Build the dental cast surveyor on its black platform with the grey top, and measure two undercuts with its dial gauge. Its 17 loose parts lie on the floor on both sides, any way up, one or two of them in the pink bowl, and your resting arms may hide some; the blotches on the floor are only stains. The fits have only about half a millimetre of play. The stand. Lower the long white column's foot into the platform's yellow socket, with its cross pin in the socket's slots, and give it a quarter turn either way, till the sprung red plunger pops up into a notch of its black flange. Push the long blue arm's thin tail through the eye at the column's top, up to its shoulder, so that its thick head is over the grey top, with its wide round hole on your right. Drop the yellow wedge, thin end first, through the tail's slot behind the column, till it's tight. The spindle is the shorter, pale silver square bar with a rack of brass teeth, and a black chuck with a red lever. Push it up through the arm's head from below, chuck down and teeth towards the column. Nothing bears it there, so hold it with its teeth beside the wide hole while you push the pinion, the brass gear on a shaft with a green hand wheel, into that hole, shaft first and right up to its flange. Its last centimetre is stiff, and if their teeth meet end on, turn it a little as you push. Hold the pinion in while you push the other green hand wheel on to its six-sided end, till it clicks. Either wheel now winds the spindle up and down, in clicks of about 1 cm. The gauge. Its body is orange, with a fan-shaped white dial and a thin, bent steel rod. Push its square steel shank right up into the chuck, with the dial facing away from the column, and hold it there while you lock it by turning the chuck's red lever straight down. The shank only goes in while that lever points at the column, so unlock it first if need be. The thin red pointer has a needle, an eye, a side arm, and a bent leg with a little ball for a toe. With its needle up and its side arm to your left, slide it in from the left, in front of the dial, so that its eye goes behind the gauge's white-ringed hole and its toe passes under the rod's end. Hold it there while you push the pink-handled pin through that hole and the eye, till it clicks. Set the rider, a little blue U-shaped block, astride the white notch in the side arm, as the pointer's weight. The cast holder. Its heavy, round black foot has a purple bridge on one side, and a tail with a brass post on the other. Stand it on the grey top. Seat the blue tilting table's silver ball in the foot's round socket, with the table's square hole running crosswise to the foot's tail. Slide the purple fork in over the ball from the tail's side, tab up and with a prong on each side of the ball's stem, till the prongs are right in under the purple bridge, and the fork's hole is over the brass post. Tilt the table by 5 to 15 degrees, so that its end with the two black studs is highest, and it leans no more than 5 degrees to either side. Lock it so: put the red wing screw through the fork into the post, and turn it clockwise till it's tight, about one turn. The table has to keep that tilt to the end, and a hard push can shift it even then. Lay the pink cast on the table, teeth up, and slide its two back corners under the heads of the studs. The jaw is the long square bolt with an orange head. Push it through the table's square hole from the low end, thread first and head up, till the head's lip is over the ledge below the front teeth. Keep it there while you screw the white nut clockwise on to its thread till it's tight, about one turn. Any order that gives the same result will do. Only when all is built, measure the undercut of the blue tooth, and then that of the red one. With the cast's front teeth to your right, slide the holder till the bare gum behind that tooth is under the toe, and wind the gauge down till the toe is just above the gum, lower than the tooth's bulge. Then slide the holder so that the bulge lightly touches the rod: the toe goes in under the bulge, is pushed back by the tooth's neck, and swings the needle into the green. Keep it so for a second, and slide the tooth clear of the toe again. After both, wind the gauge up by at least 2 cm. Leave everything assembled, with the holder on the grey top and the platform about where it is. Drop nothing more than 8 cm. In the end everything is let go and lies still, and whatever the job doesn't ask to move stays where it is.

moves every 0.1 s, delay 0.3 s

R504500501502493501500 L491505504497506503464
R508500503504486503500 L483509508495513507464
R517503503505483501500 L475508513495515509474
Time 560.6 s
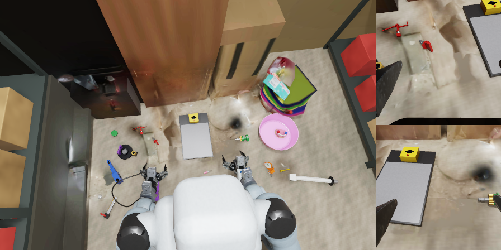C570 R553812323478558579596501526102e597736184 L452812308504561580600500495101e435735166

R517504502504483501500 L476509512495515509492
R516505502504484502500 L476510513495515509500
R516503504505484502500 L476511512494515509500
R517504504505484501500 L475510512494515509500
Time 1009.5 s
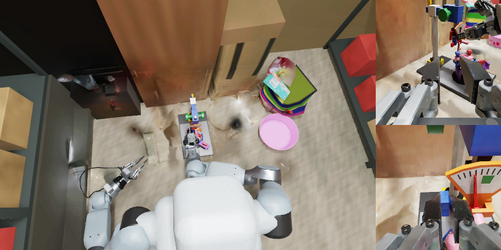C570 R495820362491544589599496513009e588762278 L438797311566512574575500434022e409740186

R499498501e497503494
R502502500
hold
hold
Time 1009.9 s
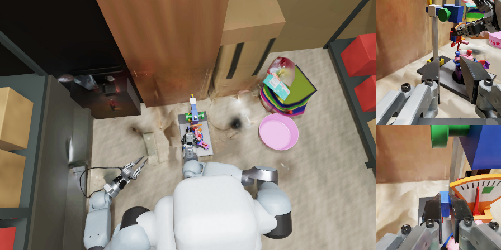C570 R494817362494543590599494509009e585763277 L438797311566512574575500434022e409740186

hold
R501500498499495503492
R502499495499490507492
R504503496499493505492
R502507498
R498508498
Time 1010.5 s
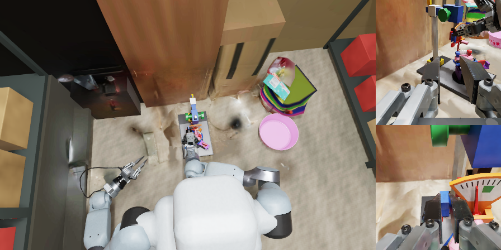C570 R494817362489543590599498514009e588763277 L438797311566512574575500434022e409740186

R499509499
R498507498
R499510497
R500512497
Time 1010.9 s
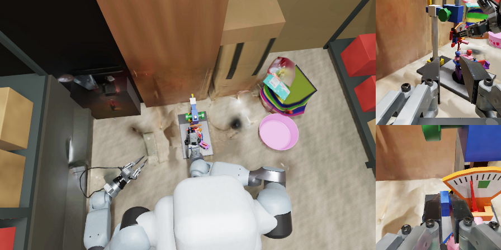C570 R495818362484543589598501517009e593761276 L438797311566512574575500434022e409740186

R500513496
R501512495
R501512494
R501512494
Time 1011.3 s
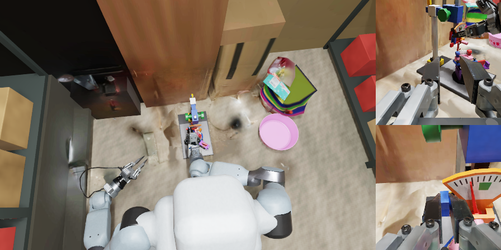C570 R495819363484541590599502517009e592762276 L438797311566512574575500434022e409740186

R501512494
R501512494
R501512494
R501512494
R501512494
R501512494
R501512494
R501512494
R501512494
R501512494
R501507495499502497492
R500502495500505496492
R499498496501506496492
R498493497502506497492
R498495499501503499492
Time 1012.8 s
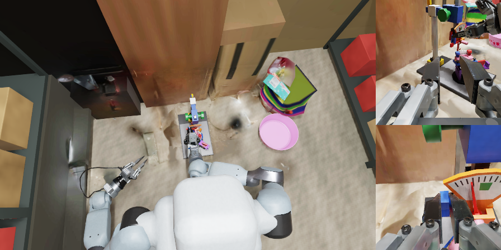C570 R495819363487541590599500515009e590762276 L438797311566512574575500434022e409740186

R498499499
hold
hold
hold
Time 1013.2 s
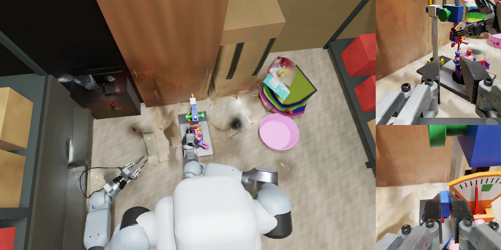C570 R494817362494540591600496508009e586764276 L438797311566512574575500434022e409740186

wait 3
R501501498499495501492
R502501496499490502492
R504503499499494501492
R502506500
R497506501
R498507501
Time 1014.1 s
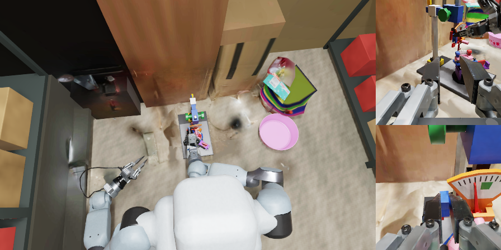C570 R495818361486541590599498516009e591762276 L438797311566512574575500434022e409740186

R498505500
R499505500
R498507500
R498507499
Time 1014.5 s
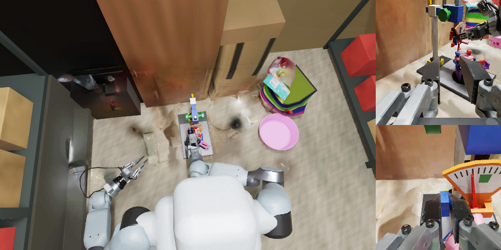C570 R496820362486542590599498517009e591762276 L438797311566512574575500434022e409740186

R499506499
R499506498
R499505498
R499505498
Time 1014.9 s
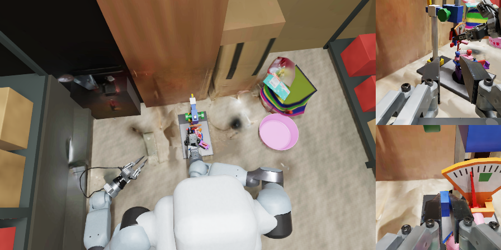C570 R495821362486541590599499516009e590762276 L438797311566512574575500434022e409740186

R499505498
R499505498
R499505498
R499505498
R499505498
R499505498
R499505498
R499505498
R499505498
R499502499500501499492
R499498499500502498492
R498495499
R497491500500502499492
R497489501500503500492
R496488502500503500492
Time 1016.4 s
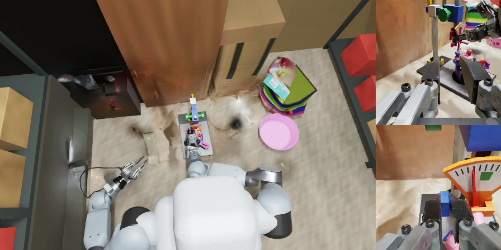C570 R495821362488541590599497515009e589763276 L438797311566512574575500434022e409740186

R498492502
R498496501
R499498501
R499499501
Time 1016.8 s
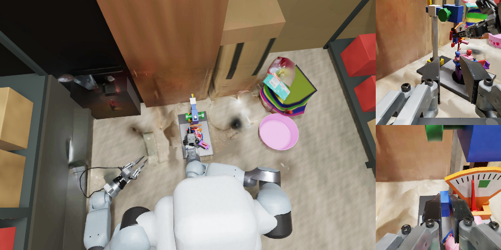C570 R495818362491542590599496512009e588763276 L438797311566512574575500434022e409740186

R499499501
R499498501
R499498501
R499499501
R499499501
R499498501
R499498501
R499499501
R499499501
R500499501500499501492
R500500500499497502492
R502501499499496502492
R502501499500496502492
hold
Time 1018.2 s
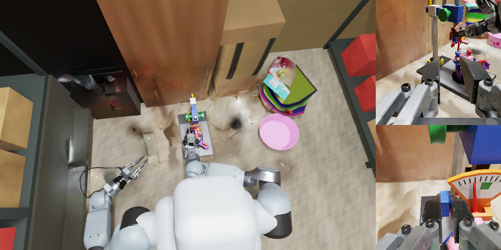C570 R494818361490542590599497513009e588763276 L438797311566512574575500434022e409740186

hold
R498499500
hold
hold
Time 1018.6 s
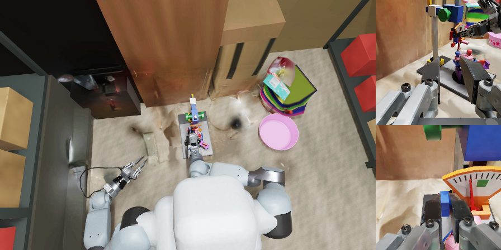C570 R496818361485542589599498517009e592762276 L438797311566512574575500434022e409740186

R499501500
R499502500
R499503500500501499492
R499504500
R499504500
R501505500501500499492
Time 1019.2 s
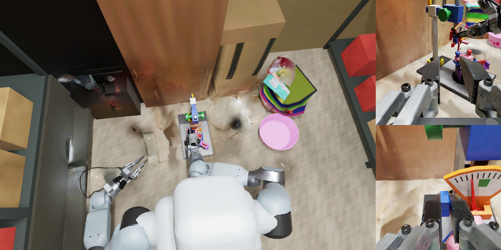C570 R495818361485542589599499517009e592762276 L438797311566512574575500434022e409740186

R500503499
R499502499
hold
hold
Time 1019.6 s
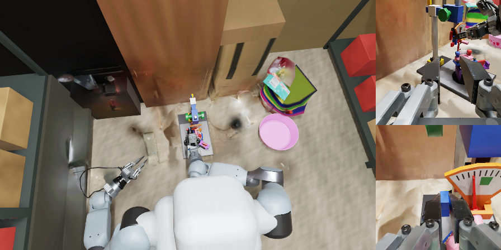C570 R495819362486542590599498516009e591762276 L438797311566512574575500434022e409740186

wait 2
R500503499
R500504499
R500505499499500501492
R500505499
R501505499
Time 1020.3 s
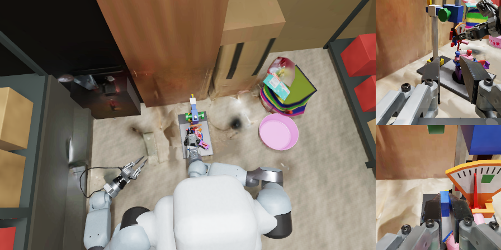C570 R495820362486542590599497516009e590762276 L438797311566512574575500434022e409740186

R501505500499500501492
R501503500
R501502500
R501502500
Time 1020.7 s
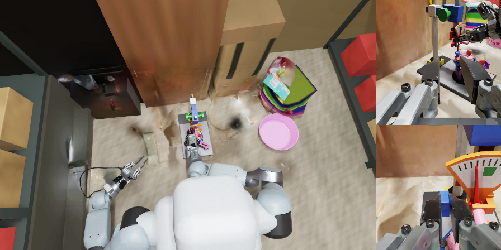C570 R495822361486542590599499517009e590762276 L438797311566512574575500434022e409740186

R501502499
R501502499
R501502499
R501502499
R501502499
R501502499
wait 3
R501501500500500500514
R501501500500500500511
R501501500500500500508
R501498502
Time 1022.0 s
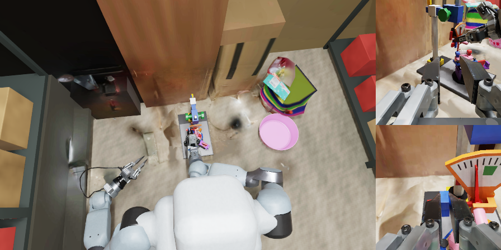C570 R495822361485542589599500517010e590762276 L438797311566512574575500434022e409740186

R502498502
R502498502
R502498502
R502498502
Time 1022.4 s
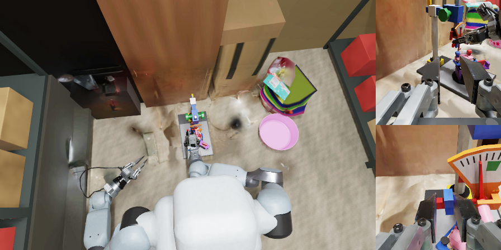C570 R494823361485543589599500517019e591762275 L438797311566512574575500434022e409740186

R502498502
R503494492
R504490483
R506493472500496500500
R509495467499492500500
R511499474499493500500
R511505480500490500500
R516512481500485500500
